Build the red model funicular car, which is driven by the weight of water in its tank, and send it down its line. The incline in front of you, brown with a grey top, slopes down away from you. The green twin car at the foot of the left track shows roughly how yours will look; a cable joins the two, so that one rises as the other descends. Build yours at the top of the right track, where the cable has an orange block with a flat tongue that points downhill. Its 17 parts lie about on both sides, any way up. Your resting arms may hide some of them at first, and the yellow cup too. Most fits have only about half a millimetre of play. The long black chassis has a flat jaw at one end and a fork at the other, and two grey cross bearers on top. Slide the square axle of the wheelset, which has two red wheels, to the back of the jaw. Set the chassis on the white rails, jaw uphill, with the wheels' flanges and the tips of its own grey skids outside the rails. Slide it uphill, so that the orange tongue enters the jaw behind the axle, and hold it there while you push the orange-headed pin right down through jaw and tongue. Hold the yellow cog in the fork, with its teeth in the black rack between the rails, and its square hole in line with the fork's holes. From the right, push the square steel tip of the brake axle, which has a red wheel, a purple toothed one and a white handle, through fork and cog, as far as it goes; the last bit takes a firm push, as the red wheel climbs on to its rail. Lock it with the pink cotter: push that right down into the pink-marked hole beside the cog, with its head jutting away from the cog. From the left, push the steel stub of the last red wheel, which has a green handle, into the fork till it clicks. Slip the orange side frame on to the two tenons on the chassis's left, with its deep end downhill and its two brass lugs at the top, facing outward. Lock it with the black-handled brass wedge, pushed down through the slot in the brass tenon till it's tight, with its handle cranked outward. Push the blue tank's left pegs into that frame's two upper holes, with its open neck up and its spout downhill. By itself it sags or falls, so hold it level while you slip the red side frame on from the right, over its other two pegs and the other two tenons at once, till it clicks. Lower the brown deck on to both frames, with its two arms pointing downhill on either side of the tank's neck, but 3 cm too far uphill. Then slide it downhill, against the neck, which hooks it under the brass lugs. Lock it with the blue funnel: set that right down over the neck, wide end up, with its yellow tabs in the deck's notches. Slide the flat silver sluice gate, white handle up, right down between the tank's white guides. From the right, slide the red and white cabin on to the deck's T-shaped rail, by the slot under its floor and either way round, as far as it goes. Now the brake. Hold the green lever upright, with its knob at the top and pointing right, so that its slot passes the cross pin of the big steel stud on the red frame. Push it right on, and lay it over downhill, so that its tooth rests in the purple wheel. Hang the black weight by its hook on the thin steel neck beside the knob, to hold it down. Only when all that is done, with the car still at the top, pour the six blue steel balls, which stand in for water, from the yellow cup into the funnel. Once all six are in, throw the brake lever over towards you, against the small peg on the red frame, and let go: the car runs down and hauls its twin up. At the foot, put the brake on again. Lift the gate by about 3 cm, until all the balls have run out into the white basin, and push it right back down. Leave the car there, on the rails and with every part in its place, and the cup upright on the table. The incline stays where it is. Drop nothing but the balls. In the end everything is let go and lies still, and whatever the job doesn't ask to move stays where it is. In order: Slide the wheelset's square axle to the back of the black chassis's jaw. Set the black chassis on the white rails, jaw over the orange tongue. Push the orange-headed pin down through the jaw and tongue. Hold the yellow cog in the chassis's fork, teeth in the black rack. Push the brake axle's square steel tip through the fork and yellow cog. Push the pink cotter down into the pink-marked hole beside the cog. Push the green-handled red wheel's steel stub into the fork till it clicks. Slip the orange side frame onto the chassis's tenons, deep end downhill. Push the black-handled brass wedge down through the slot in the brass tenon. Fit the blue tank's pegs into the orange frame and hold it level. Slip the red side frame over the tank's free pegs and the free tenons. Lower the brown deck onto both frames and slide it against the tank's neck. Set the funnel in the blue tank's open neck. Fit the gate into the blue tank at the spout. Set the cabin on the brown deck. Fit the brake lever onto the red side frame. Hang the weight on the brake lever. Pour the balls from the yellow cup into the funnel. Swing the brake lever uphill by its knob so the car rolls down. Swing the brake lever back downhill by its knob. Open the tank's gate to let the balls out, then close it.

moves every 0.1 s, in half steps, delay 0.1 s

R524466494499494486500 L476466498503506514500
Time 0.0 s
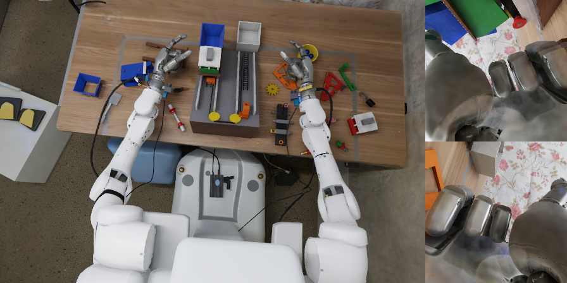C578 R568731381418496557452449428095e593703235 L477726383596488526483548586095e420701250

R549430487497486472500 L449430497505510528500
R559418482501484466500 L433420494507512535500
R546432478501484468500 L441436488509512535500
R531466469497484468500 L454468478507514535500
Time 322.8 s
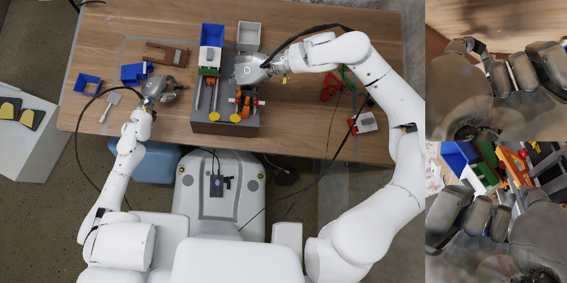C578 R523702339500590543598508483011e614645270 L463753355546586521466495594008e414703221

L496490498
L496502498
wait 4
R528488497 L472484501500502500495
R554474493502498500500 L448468501500504500495
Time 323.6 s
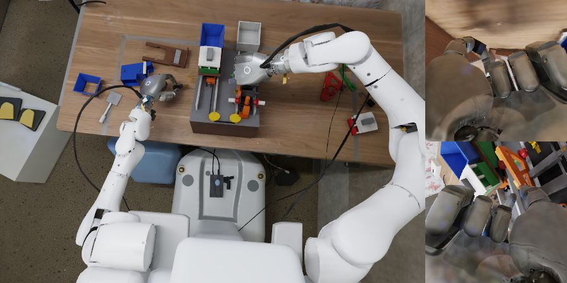C578 R524702338500590543598508483011e615645270 L462751355547586521466495594008e413702220

R570466495 L430456505502504502495
R540476498 L456472502
R537460486508490499506 L479450494504516502495
R545436470514478501506 L498422482504532502495
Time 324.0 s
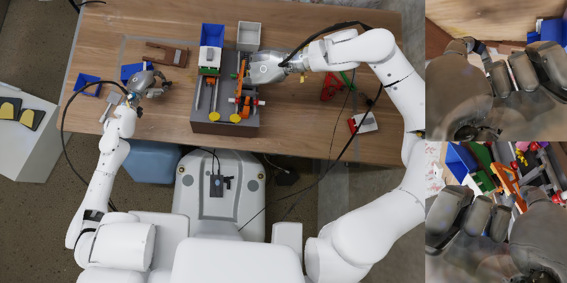C578 R534697337499590544599508485012e619642265 L453744355548586520470495595008e407698220

R541418466520474500506 L501402486508536503495
R523420468522472498500e523460466 L511404485510536503495
R505426463524470498505e517460470 L525410484508538503495
R499430464524470498500 L525410486508536503495
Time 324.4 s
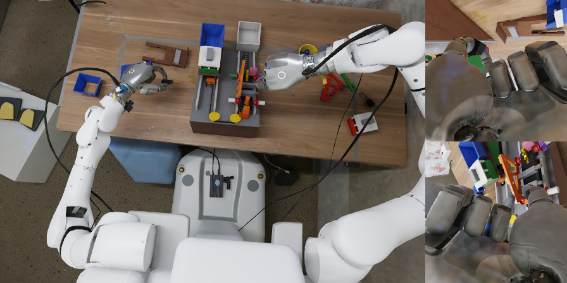C578 R540684330491583554600508504018e623636259 L456727350552585510495491599008e399691224

R490436463522470498500 L531410487508536503495
R486436463522470498500 L535412485508536503495
R479438464522470498505 L539412486508536503495
R471442467522472498505e505468485 L543414484508538501495
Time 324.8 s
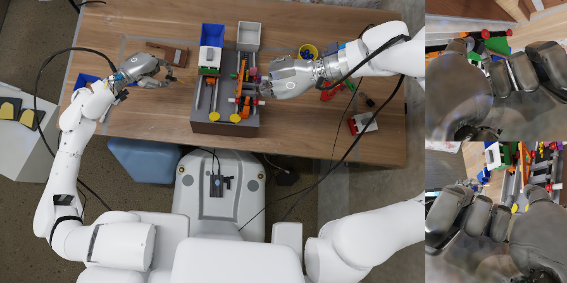C578 R539672323479575563596505526021e626631255 L463710346552585500520487597008e394684233

R455454472520474498505e500468498 L541422486508534501495
R447468475518476496500 L537430490508530501495
R450480481514482497500 L531444493506524501495
R445496489508490499500 L531446493506522501495e499474548
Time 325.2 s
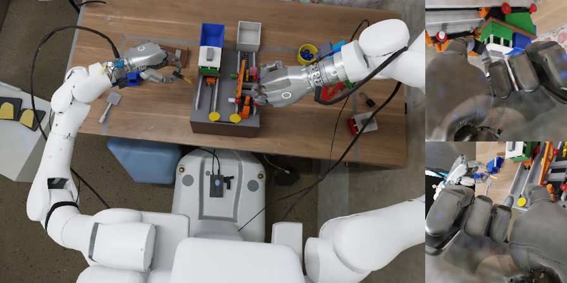C578 R530664318469567568591499542026e625627255 L471696342551586492542484589008e392679244

R434510500504494500500 L535446491506524501495
R428520501 L537444488506526501495
R456514500e486490521 L541442490506526501495
R486504499e500484498 L545438490508528501495
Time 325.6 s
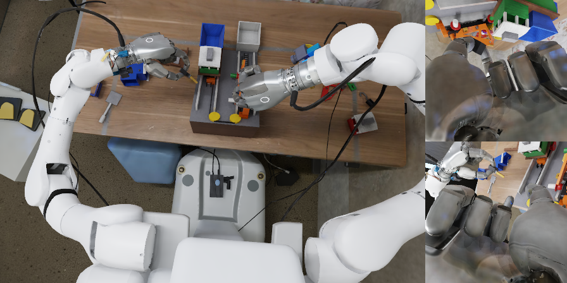C578 R518665317467565568589497546026e621627262 L478687339549586485556482581008e393675253

L543442490508524499495
L545442490508524499495
L551444487506526499495
L551444487506526499495
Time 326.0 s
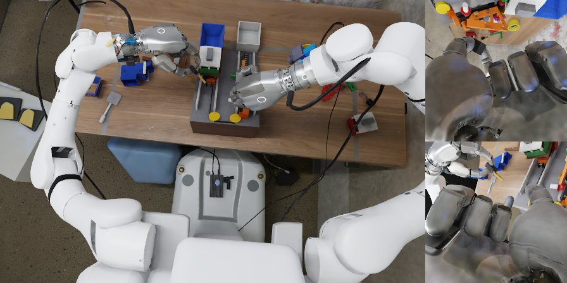C578 R517665317467565569589497546026e621625262 L486677336545587480569480569008e398673264

L557450489506524499495
Re505486489 L563456488506522499495
Re505484489 L565460486506522499495
L543470490504514500495
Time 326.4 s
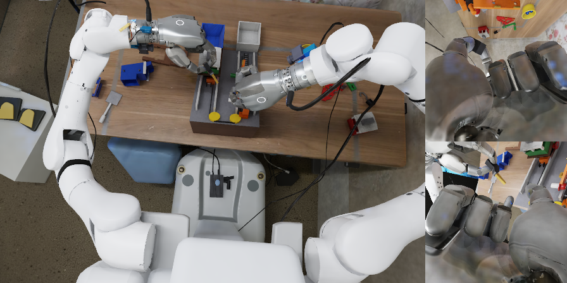C578 R517665317467565568589497546026e621624261 L497669333541588475580478557008e404671275

L538486494502508500495e510484521
L538500496e505488514
L536508495502504500495
L530506495
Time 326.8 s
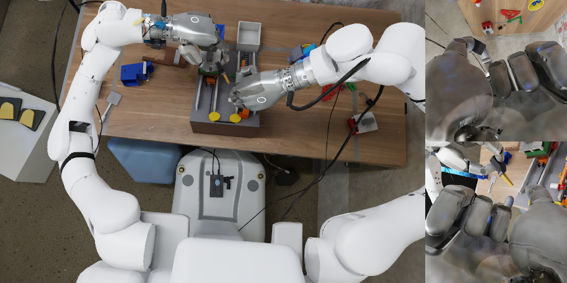C578 R517665317467565568589497546026e621623261 L504667332540588474582477552008e408670279

L526502494
L522500496
Re503490492 L520500496
Re503488492 L520502496500502500495
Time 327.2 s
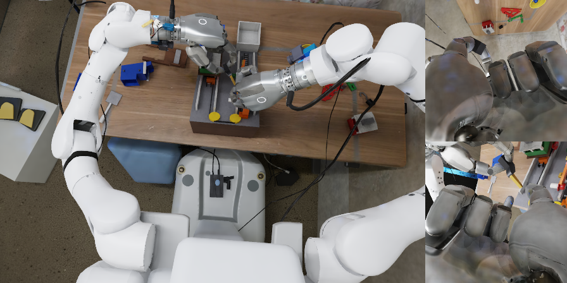C578 R517665317467565568589497546026e621623261 L508668332540588475583477551008e410670280

L518502496
L518502496
L512500497
L508498497
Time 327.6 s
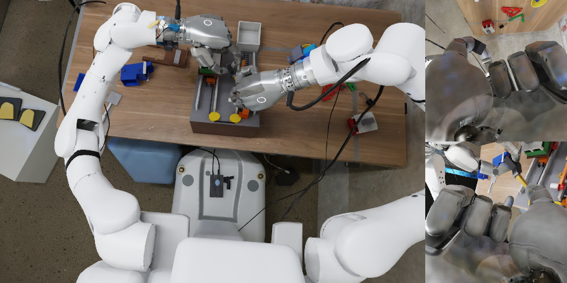C578 R517665317467565568589497546026e622621260 L511668331540588474583477551008e411671281

hold
hold
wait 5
R497510510500498498500
R494518519500496496500
